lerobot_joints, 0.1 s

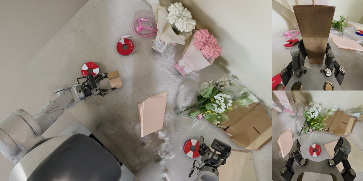R joints -88 -74 112 -118 -57 -25 65, 453 -330 203, 78 24 -58, 28 -96 -2, 121. L joints 110 -85 -96 -90 100 -30 34, 355 200 98, 88 -47 0, -47 -88 -1, 63. Camera 276 -26 1368, 10 9 -99, 67 -74 0
{"right_j1.pos": -87.8, "right_j2.pos": -74.3, "right_j3.pos": 112.0, "right_j4.pos": -118.1, "right_j5.pos": -57.4, "right_j6.pos": -24.5, "right_j7.pos": 65.0, "right_grip.pos": 100, "left_j1.pos": 109.9, "left_j2.pos": -85.0, "left_j3.pos": -95.7, "left_j4.pos": -89.6, "left_j5.pos": 99.7, "left_j6.pos": -30.1, "left_j7.pos": 34.3, "left_grip.pos": 52}

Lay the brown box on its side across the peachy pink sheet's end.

{"right_j1.pos": -87.8, "right_j2.pos": -74.3, "right_j3.pos": 112.0, "right_j4.pos": -118.1, "right_j5.pos": -57.4, "right_j6.pos": -24.5, "right_j7.pos": 65.0, "right_grip.pos": 100, "left_j1.pos": 109.8, "left_j2.pos": -85.0, "left_j3.pos": -95.8, "left_j4.pos": -89.5, "left_j5.pos": 99.3, "left_j6.pos": -30.5, "left_j7.pos": 34.3, "left_grip.pos": 47}
